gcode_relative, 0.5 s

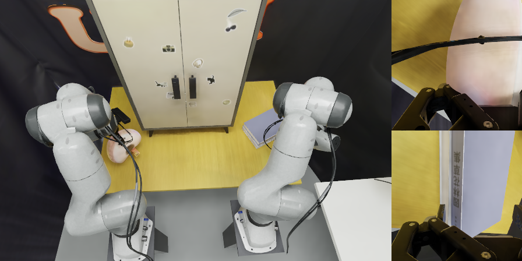R 436 -548 145, 58 28 -77, 69 33 64, 87. L 458 395 142, -10 -5 -99, -74 -66 11, 64. Camera -154 -5 1313, 49 -3 -87, -7 -100 -1

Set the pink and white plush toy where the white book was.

T1 G91 G1 X0.0 Y0.0 Z0.0 A0.0 B0.0 C0.0 S87.3
T2 G91 G1 X64.6 Y17.9 Z-13.2 A0.9 B3.3 C15.8 S24.8
